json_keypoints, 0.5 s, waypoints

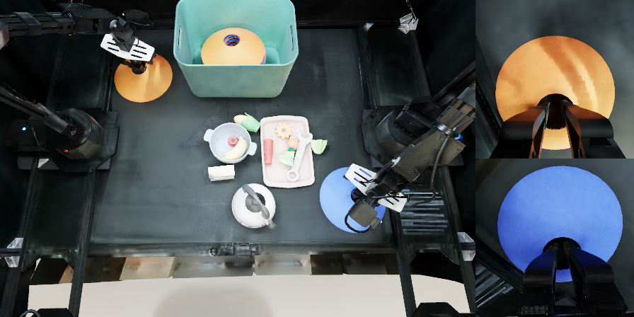R -183 -322 35, -9 7 -99, 62 79 0, 6. L 230 316 43, 11 -4 -99, -32 -95 0, 12. Camera -318 18 814, 31 -1 -95, -1 -100 1
{"right": {"points": [-172.2, -330.2, 153.8, -191.2, -331.7, 34.7, -175.5, -311.6, 34.6]}, "left": {"points": [217.1, 320.5, 162.4, 225.3, 300.8, 43.3, 235.5, 330.9, 43.2]}}

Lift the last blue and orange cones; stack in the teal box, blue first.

{"right": {"points": [-171.4, -331.2, 161.7, -205.0, -346.8, 43.0, -164.8, -295.6, 42.8]}, "left": {"points": [215.9, 320.3, 171.8, 220.9, 283.5, 53.2, 241.8, 345.0, 52.8]}}
